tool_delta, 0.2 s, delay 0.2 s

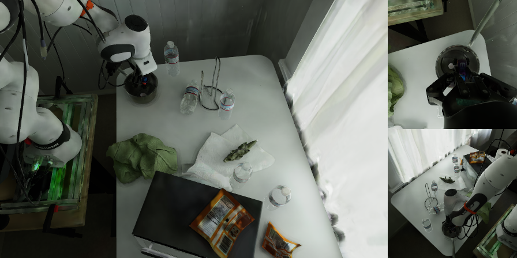R -232 893 705, -15 98 13, 18 -10 98, 27. Camera 1005, 0 89 46, 100 -1 0

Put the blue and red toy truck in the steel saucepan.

R488513533499500502473
